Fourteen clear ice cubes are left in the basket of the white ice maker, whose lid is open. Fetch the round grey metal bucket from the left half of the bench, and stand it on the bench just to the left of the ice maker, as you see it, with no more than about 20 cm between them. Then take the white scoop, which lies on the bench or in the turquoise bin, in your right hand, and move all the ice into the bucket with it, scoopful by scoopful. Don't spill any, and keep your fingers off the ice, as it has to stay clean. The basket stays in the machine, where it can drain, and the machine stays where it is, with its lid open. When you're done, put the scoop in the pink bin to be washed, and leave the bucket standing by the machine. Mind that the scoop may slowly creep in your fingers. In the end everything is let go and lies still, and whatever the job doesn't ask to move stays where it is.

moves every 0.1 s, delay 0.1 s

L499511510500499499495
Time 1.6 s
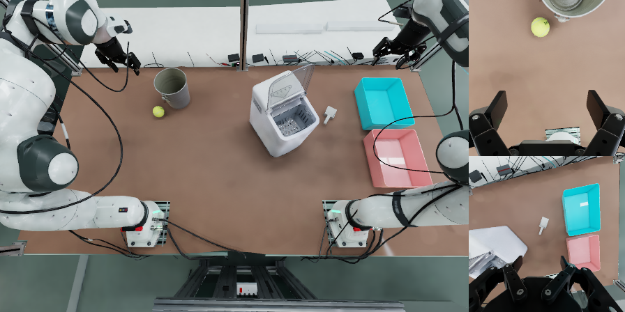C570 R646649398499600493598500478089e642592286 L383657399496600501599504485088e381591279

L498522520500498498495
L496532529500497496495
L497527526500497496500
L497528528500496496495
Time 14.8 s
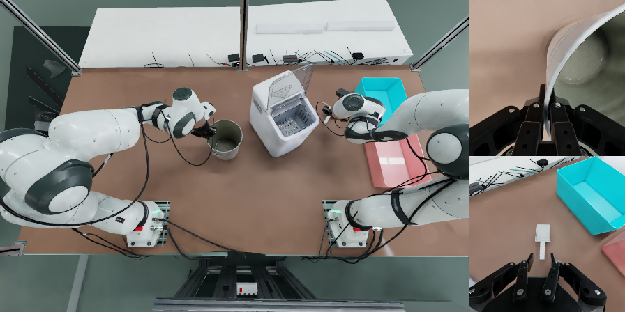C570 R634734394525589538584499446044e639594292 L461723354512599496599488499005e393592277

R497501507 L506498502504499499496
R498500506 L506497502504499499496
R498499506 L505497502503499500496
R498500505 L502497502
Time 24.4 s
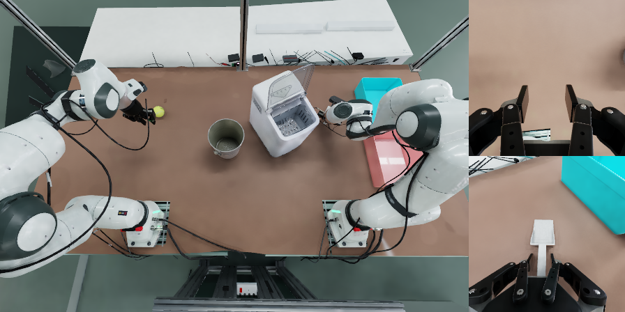C570 R637756400525589539584500446044e637607313 L395695361513599499599487500045e379589248

L500499502
L500499502
R500500500500500500460 L500499502
R500500500500500500460 L500499502
R500500500500499500460 L501499502
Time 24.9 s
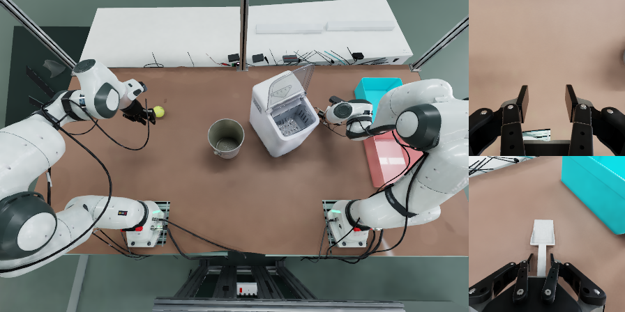C570 R637756400525589539584500446035e637607313 L395695361513599499599487500045e379589248

R500500500500500500474
R500500500500500500482
R501500500500500500482
R501500500500500500482
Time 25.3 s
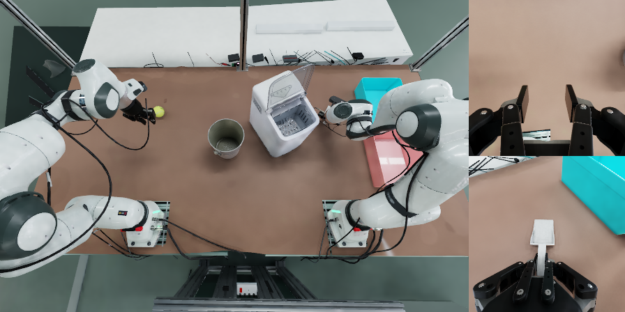C570 R637756400525588539584500447018e638607313 L395695362513599500599487500045e379589248

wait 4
R500495500
R500490500
R500477500498500502490
R500464500496499503490
R503451494493494504490
R505445484492490504490
R506454476493491503490
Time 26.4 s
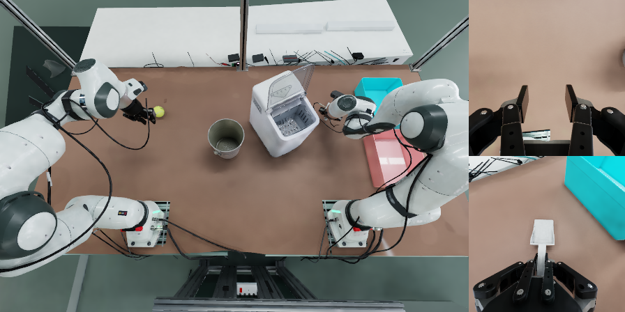C570 R637750404521591537586501449018e639605310 L395695362513599500599487501045e379589248

R507458469492489503490
R506469468493491502490
R505469468492488502490
R505474470493490501490
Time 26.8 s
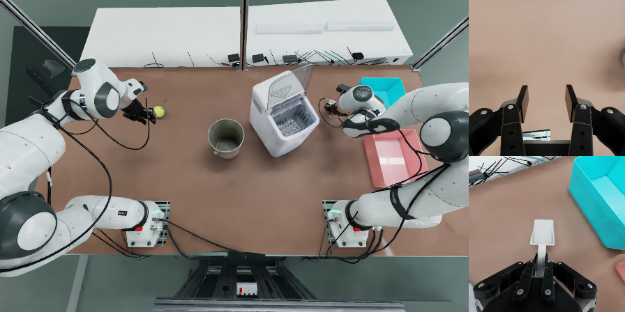C570 R638739402513593534591502458018e643599301 L395695362513599500599487501045e379589248

R506469469491487501490
R508464466490484501490
R508459465488481501490
R508456465488479501490
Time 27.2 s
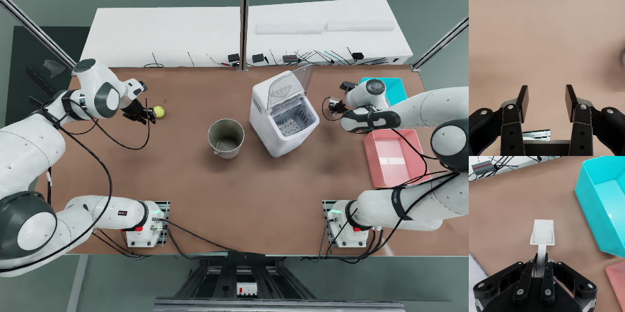C570 R639732399506596529596502471018e644595293 L395695362513599500599487501045e379589248

R507456465488478500490
R505458467489478500490
R502460472489477501490
R500462475489476501490
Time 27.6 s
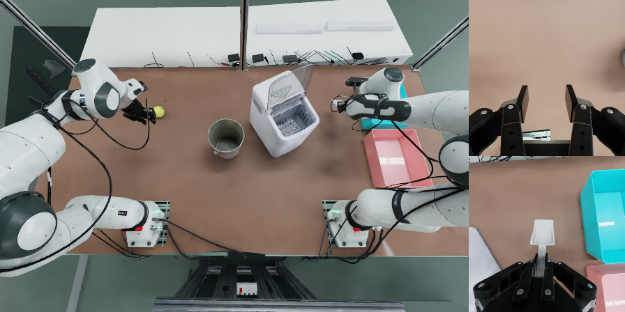C570 R643721394502598519600499492018e642591283 L395695362513599500599487500045e379589248

R499463479489476502490
R498464481489476502490
R497464482489475502490
R495465483490475501490
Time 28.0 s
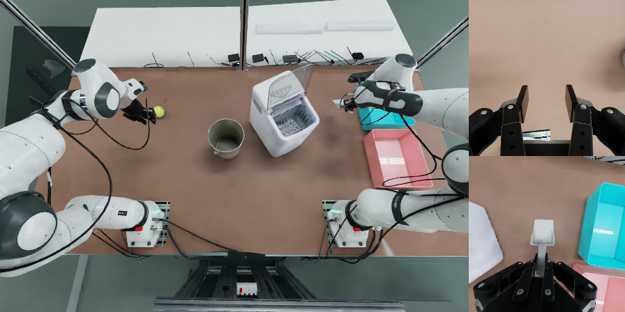C570 R645712390502600510599497516018e641590278 L395695362513599500599487500045e379589248

R492465484490475501490
R491465485491474501490
R490465485491474500490
R490466486492473499490
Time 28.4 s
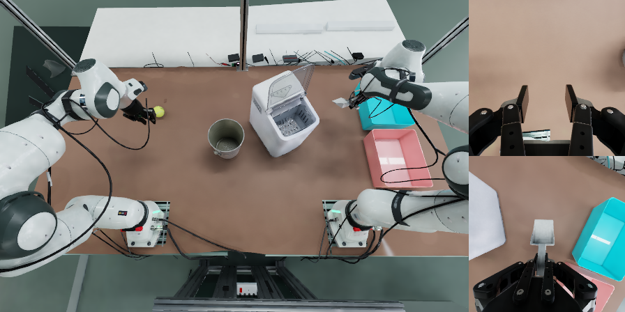C570 R645703389502600502592498539018e640590277 L395695362513599500599487500045e379589248

R490466486492473497490
R491467486493473497490
R490467487493473496490
R489467487494473496490
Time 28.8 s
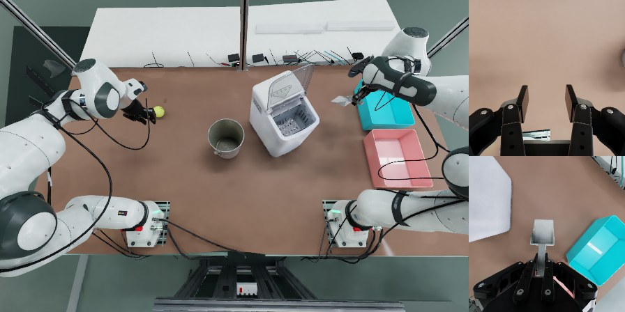C570 R644695389505600497580498560018e640590277 L395695362513599500599487500045e379589248

R488467487494473496490
R486467487494473496490
R485467486494473496490
R484467487495473496490
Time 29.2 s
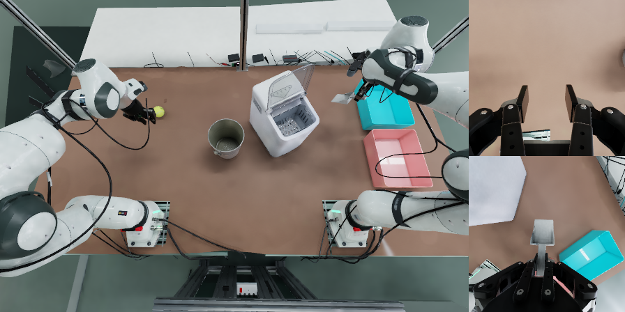C570 R642686390511599496562496578018e639589276 L395695362513599500599487500045e379589248

R483468487495473496490
R483468486495472495490
R482469486496472495490
R481469486496472495490
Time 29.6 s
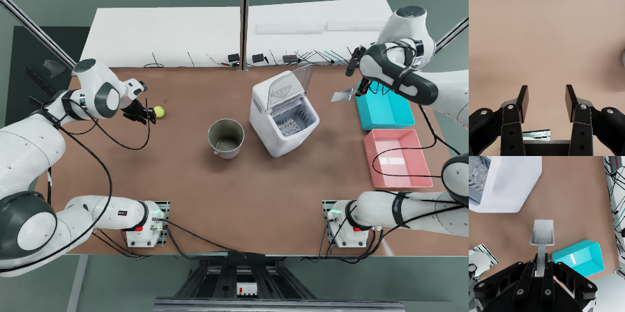C570 R638678391517598498541495591018e638589274 L395695362513599500599487500045e379589248

R480470485496472495490
R480470484496473495490
R479470484497473495490
R479470484497472495490
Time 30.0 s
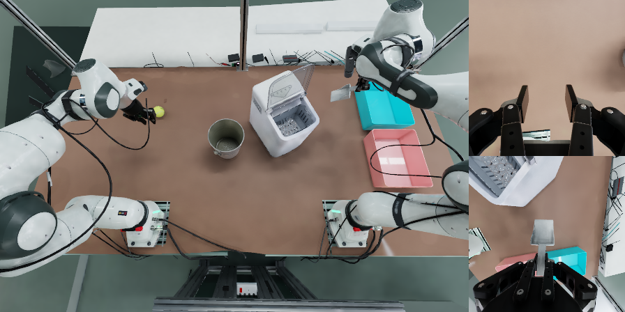C570 R633671391522597503516494598018e636589271 L395695362513599500599487500045e379589248

R478471483497472495490
R478472482497472495490
R478473482497472495490
R477473482498472495490
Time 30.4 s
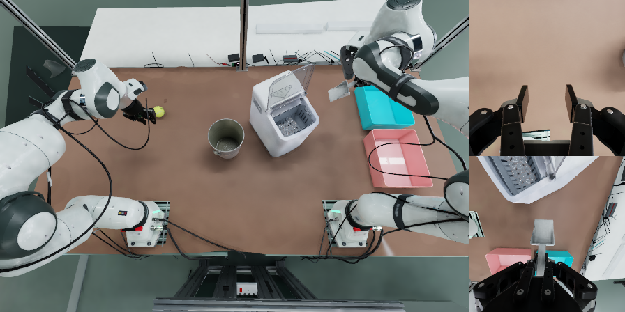C570 R626663391525596510490492599018e635588267 L395695362513599500599487500045e379589248

R477474482498472495490
R476474482499472496490
R483482483498479497490
R490489485498487498490
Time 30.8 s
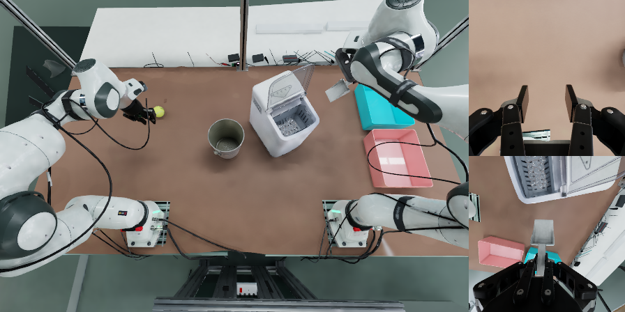C570 R620655390525595517466493594018e635588262 L395695362513599500599487500045e379589248

R495496487498492498490
R498500487497494499490
R498501487497495499490
R498501487498495499490
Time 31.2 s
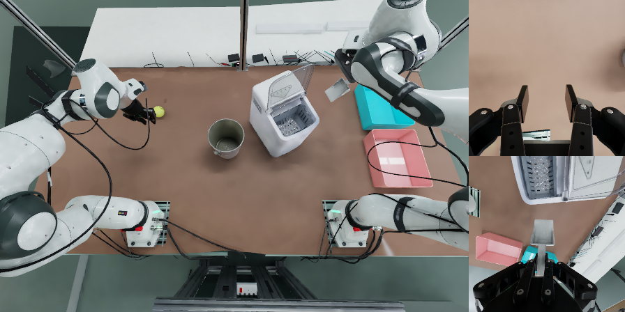C570 R618653390525595519461493592018e635588260 L395695362513599500599487500045e379589248

R498501487498497499490
R498501488
R499501489
R500501493
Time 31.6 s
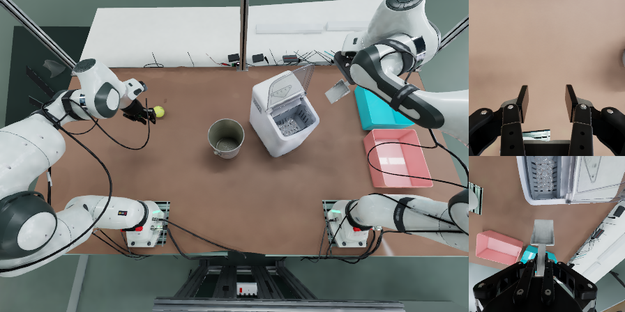C570 R618653388526595518457494590018e635588259 L395695362513599500599487500045e379589248

R500501496
hold
hold
hold
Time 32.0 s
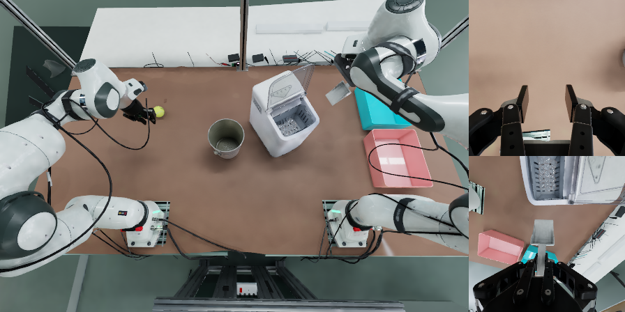C570 R618653386527595518457495590018e635588258 L395695362513599500599487500045e379589248

R499500501
hold
hold
hold
R499500502
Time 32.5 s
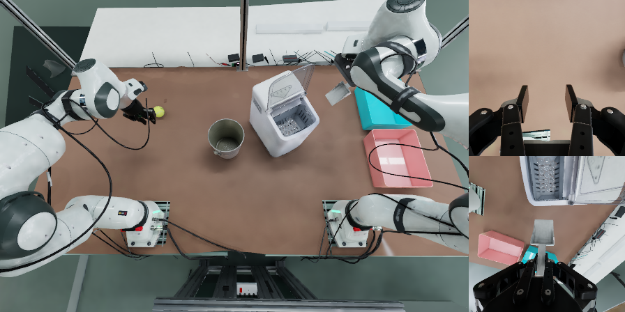C570 R618654386526595518458495590018e635588258 L395695362513599500599487500045e379589248

R499499502
R499499502
R499499502
R499499502
R499499502
R499499502
R492499499500499499490
R484499496501499498490
R471500491502498497490
R462500486503498495490
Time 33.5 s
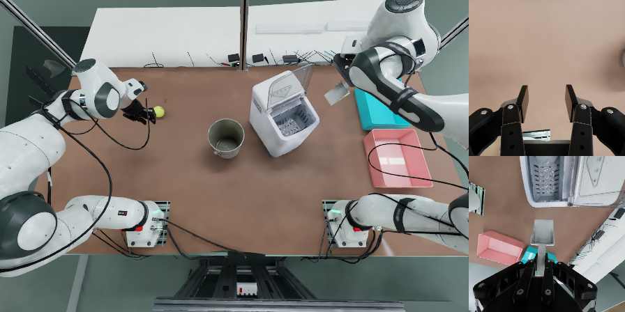C570 R616653386526595518456495590018e634588257 L395695362513599500599487500045e379589248

R457500483504499494490
R457502481505500492490
R460503482506500490490
R464505484507499489490
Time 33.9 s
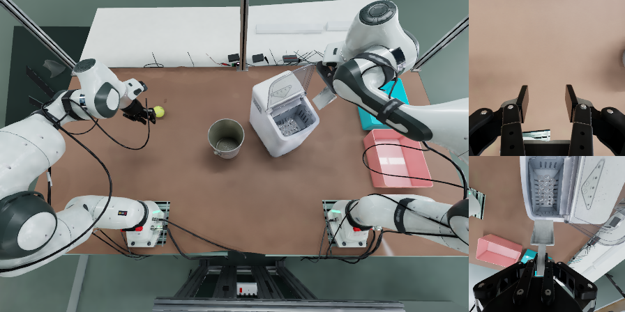C570 R601654381528594521453494588018e633589257 L395695362513599500599487501045e379589248

R478504490506500491490
R480511493507500490490
R480517495507499488490
R481530497508499487490
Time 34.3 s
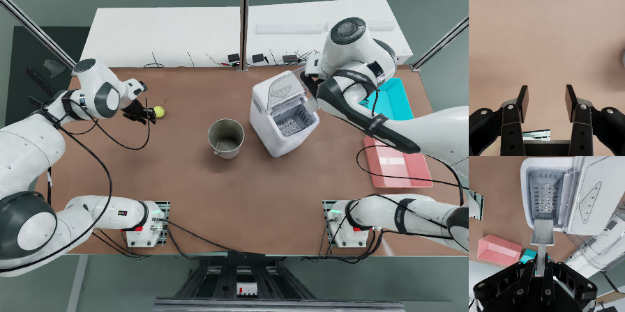C570 R591655376533591525451494587018e631589256 L395695362513599500599487501045e379589248

R481541499508498486490
R489535503507499490490
R493536507507499492490
R495534510507499494490
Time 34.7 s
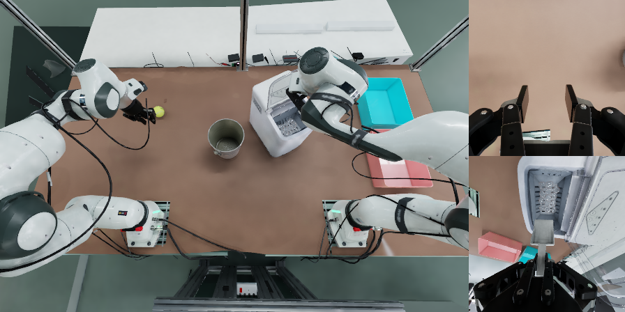C570 R585665373543586529449496586018e629589258 L395695362513599500599487501045e379589248

R496533511507498495490
R495529509506498496490
R495525508506498497490
R495521507505498497490
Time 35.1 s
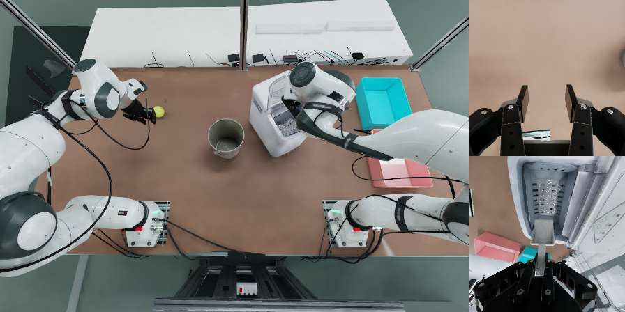C570 R585673373546583531449497586018e629589262 L395695362513599499599487501045e379589248

R495518507505498498490
R496516507505498498490
R496515507506498498490
R496515507506498498490
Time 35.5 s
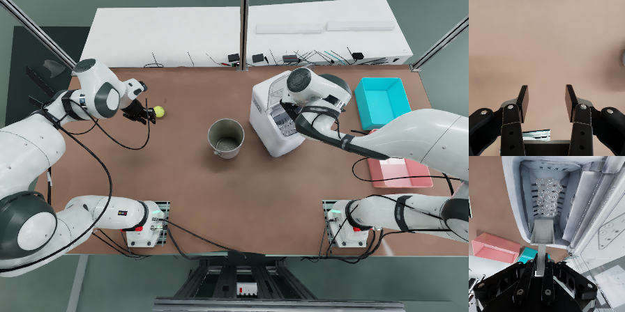C570 R585677374546583531448497586018e629589263 L395695362513599499599487501045e379589248

R495515506505498498490
R495515506505498498490
R495512506505498499490
R495509506505498499490
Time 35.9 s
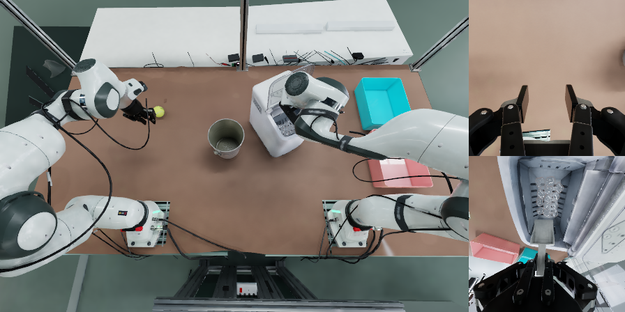C570 R585680374547583532448497586018e628589264 L395695362513599499599487501045e379589248

R496506506505498499490
R496505506505499498490
R496505506505499498490
R496505506505498498490
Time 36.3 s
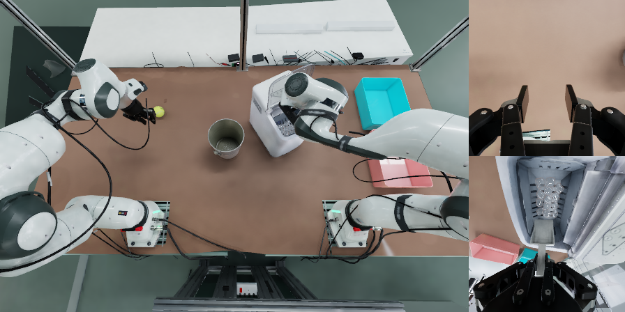C570 R585681374547582532448496585018e628589265 L395695362513599499599487501045e379589248

R496505505504498499490
R498504503
R500502502
R502499502
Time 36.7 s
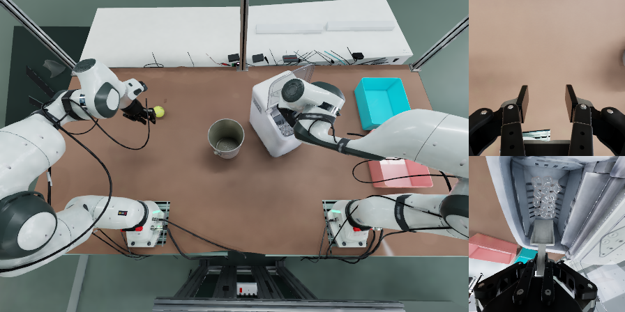C570 R583682375547581536447494584018e628589266 L395695362513599499599487501045e379589248

R502498502
R501498501
hold
hold
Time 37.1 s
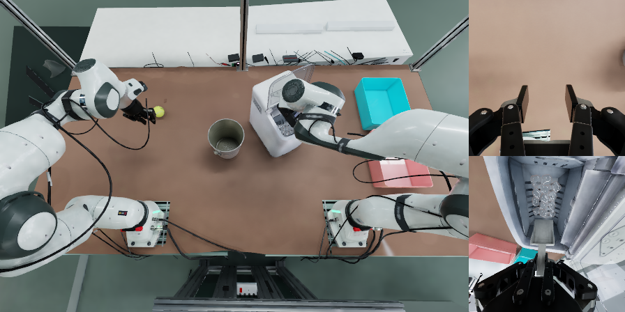C570 R584682375547580536447493584018e628589266 L395695362513599499599487501045e379589248

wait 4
R501498499501500497490
R501498499503500495490
R500499496506501488490
R499503491509502482490
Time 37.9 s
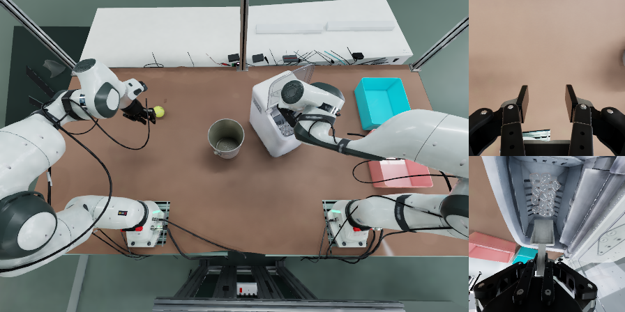C570 R584681376549578539446493584018e628589266 L395695362513599499599487501045e379589248

R497510488509502480490
R494516489509502481490
R495521493506502486490
R496523497503502490490
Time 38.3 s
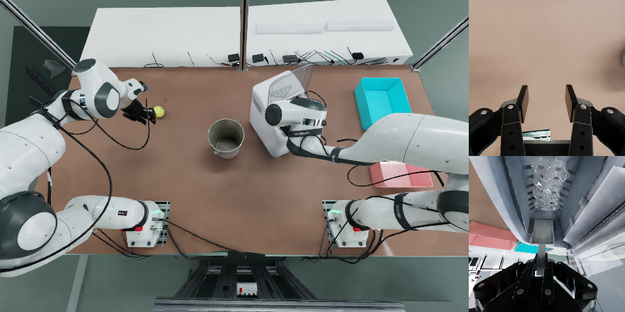C570 R584683373563562547445493583018e626590271 L395695362513599499599487501045e379589248

R497522500500502496490
R498520501498502500490
R499513502496502505490
R499508503494501509490
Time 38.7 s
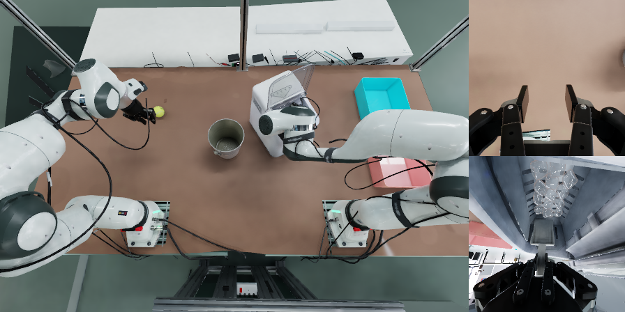C570 R583690372565559547444495583018e624592278 L395695362513599499599487501045e379589248

R499506502491501513490
R501504498489501514490
R502499495489501514490
R500499492490501515490
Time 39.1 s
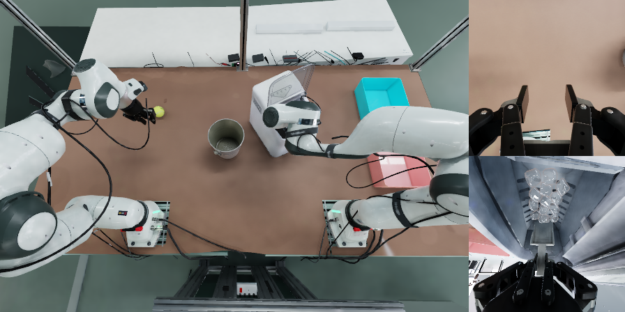C570 R582693375558569543445494583018e625592278 L395695362513599499599487501045e379589248

R501500490490502514490
R503501489490502514490
R504503489490502514490
R504504490490502514490
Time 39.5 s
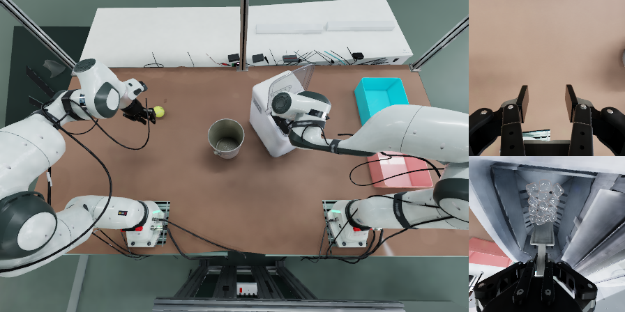C570 R580694375548580536447494585018e627590274 L395695362513599499599487501045e379589248

R503504489490503514490
R502505489490503514490
R501506488491504515490
R501507488491504515490
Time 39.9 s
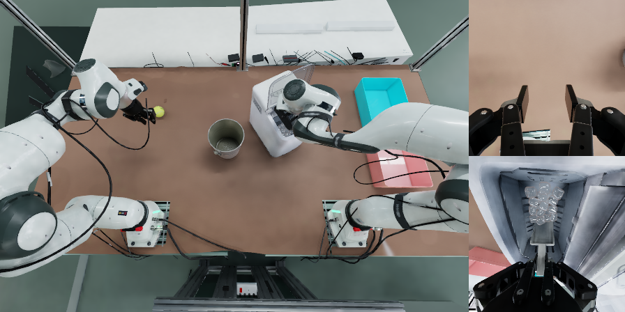C570 R580696374538589527450495587018e628590273 L395695362513599499599487501045e379589248

R501508487491505515490
R500509485491505515490
R498510485491505515490
R496511484492504516490
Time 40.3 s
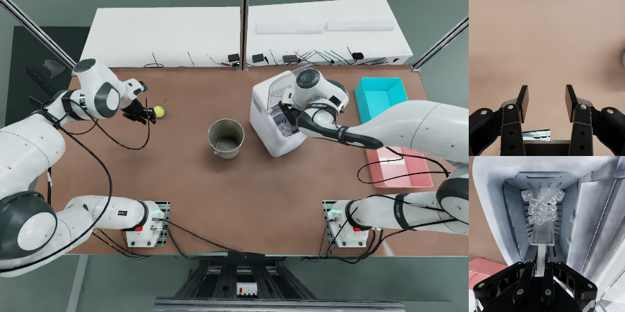C570 R580699373527595518455496589018e629590272 L395695362513599499599487501045e379589248

R496512485492503516490
R496513484492502516490
R491513483493501516490
R486513481493500515490
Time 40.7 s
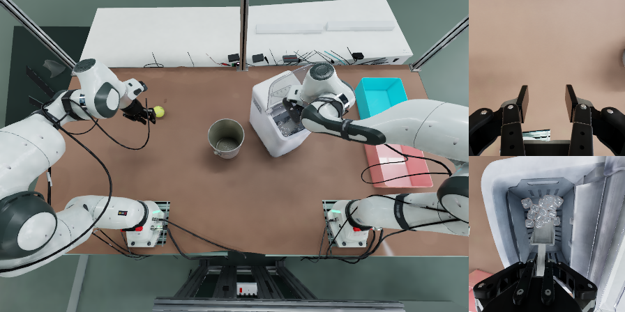C570 R579702372513599510459496591018e631589271 L395695362513599499599487501045e379589248

R488509482493499514490
R492506483492498514490
R495501485491497513490
R496497488490496512490
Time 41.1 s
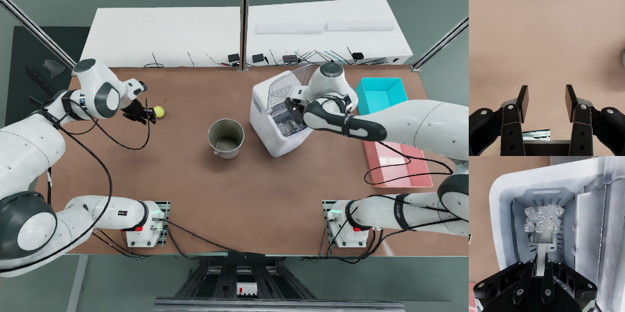C570 R576706369500600503458498591018e631589272 L395695362513599499599487501045e379589248

R496495488490496512490
R495493487489496512490
R494491489489497514490
R494488492489498516490
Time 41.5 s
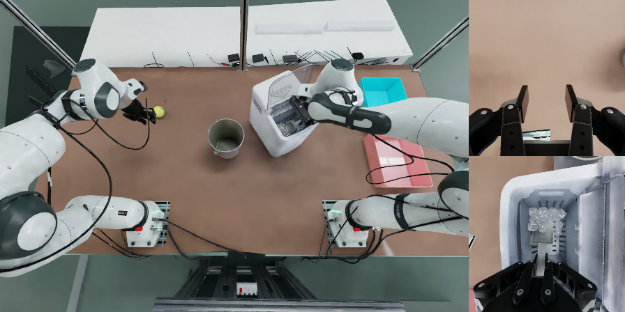C570 R577706368491599495455500589018e632589272 L395695362513599499599487501045e379589248

R494487496491500518490
R494486499493501518490
R493486501494502519490
R492486501495502519490
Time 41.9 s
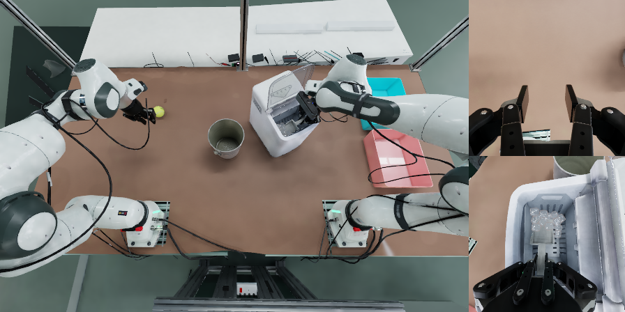C570 R578705368477597489455500590018e634589273 L395695362513599499599487501045e379589248

R492486501495502519490
R493487501495501519490
R490487499496501517490
R486486497497501514490
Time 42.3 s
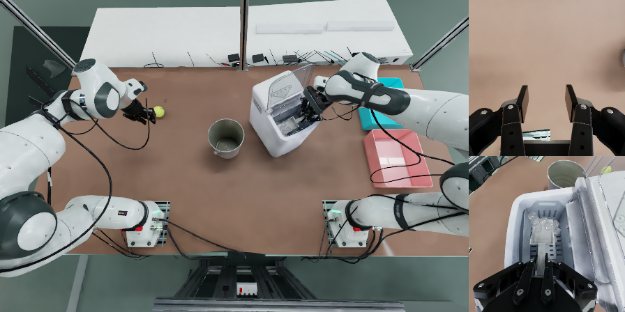C570 R577702370462591487458495591018e635589273 L395695362513599499599487501045e379589248

R486489496497501510490
R488491495498500507490
R490492495498500506490
R490492495498499506490
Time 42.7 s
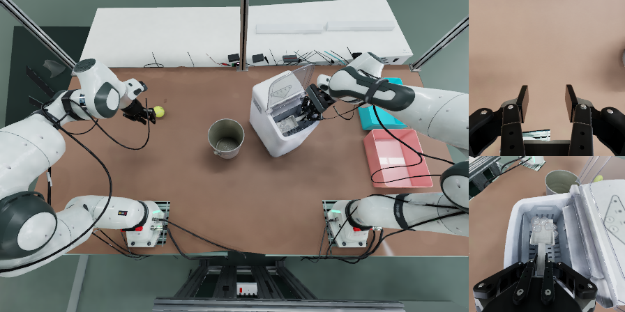C570 R577701370457589486459494591018e635589274 L395695362513599499599487501045e379589248

R490492495498499506490
R490492495498499506490
R493493497499500505490
R496494499
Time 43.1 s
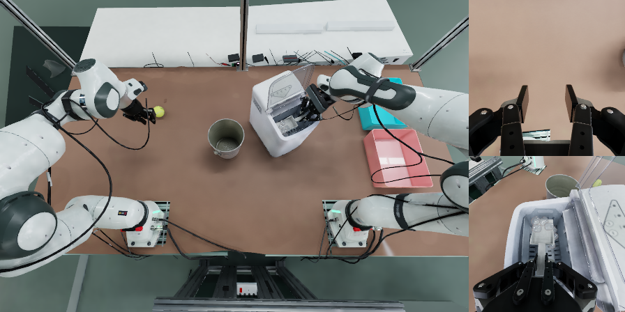C570 R575700369454587485459494591018e635589274 L395695362513599499599487501045e379589248

R499496500
R500496500
R500497499
R499498499
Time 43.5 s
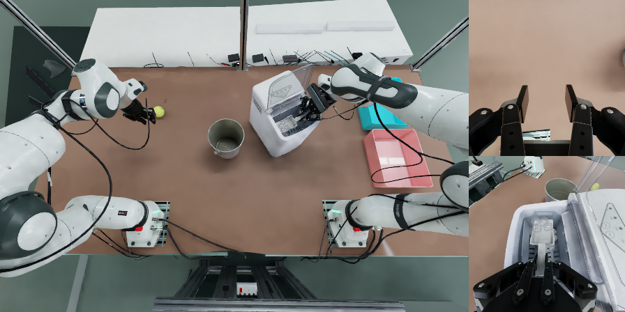C570 R574700369452586485459493591018e635589274 L395695362513599499599487501045e379589248

hold
hold
hold
hold
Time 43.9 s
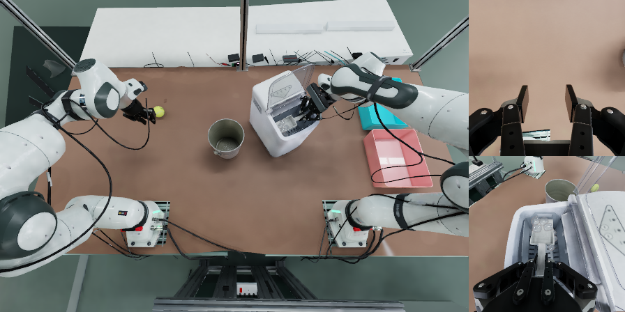C570 R574699369452586485459493591018e635589273 L395695362513599499599487501045e379589248

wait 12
R500500500499500500490
R499501500
R499501499498500501490
R498502499497500502490
R502500500497500502490
R505498503
R508493505
R510487507499500501490
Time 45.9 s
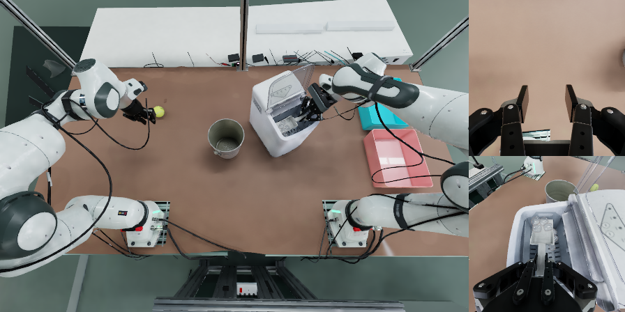C570 R575699369451585484460494592018e635589273 L395695362513599499599487501045e379589248

R512483509
R514480511
R512478511499497499490
R511477510497496498490
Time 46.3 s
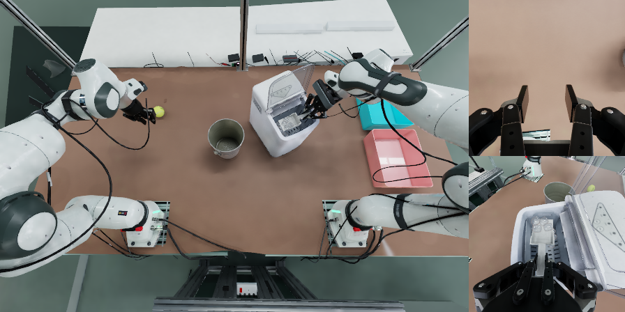C570 R578695370449585484462494592018e636589272 L395695362513599499599487501045e379589248

R508484509497496497490
R507493508498496496490
R506500506499497496490
R506504505499497496490
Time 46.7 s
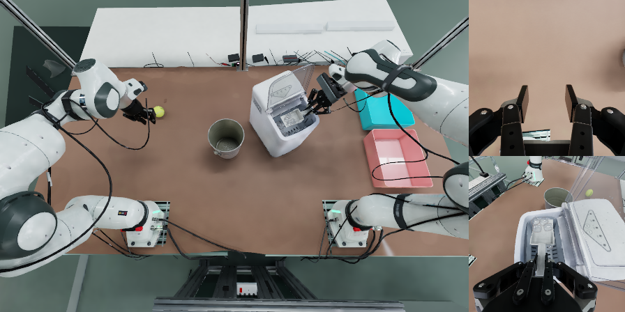C570 R579689371448584483461495592018e636589272 L395695362513599499599487501045e379589248

R506505505499497496490
R506505505499497496490
R504504505498498497490
R502503506
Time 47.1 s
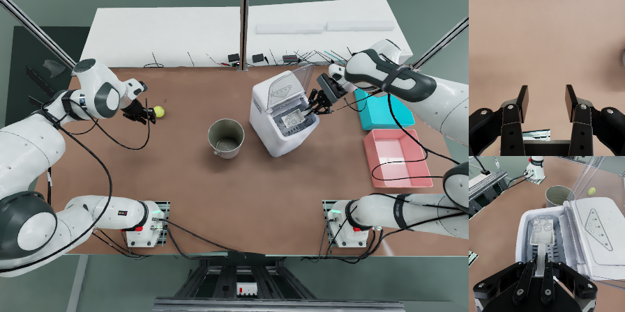C570 R580689371451585482459496591018e636589272 L395695362513599499599487501045e379589248

R500503506
R499503505
R499503502
hold
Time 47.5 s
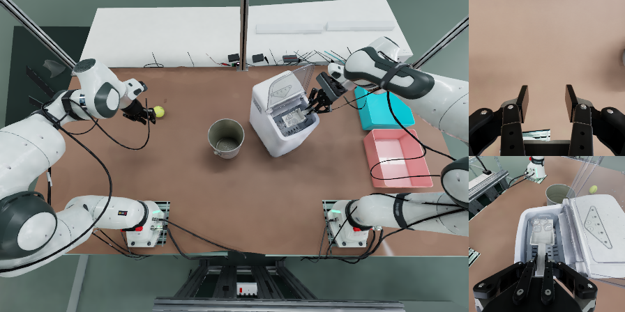C570 R581690373452585480458498591018e637589274 L395695362513599499599487501045e379589248

R499499498
R499498498
R499498498
R500498498
